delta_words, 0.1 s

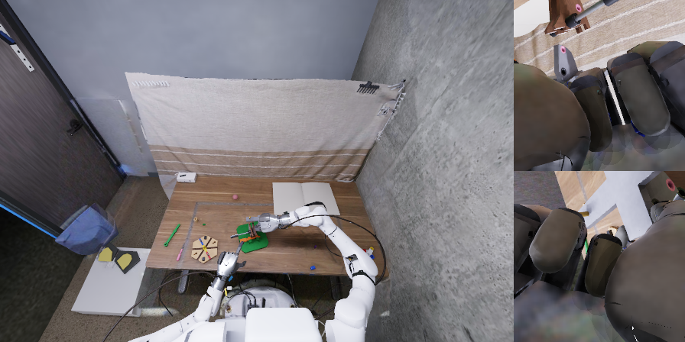R 43 1083 564, -24 86 44, 97 22 11, 27, tips -13 -150 234, -11 -183 235, 4 -138 136, 28 -137 128, 36 -151 114. L -67 1138 424, 35 69 63, -13 -63 76, 92, tips -67 119 222, -69 224 220, -24 140 124, -1 144 121, 16 150 113. Camera 1317, 1 74 67, 100 -1 0

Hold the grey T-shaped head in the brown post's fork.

R left 21 up 13 away 1 tipaway 2 ccw 4 tipright 2 close 27i500500500m500500500r500500500 L right 0 open 2t500501500i500499500
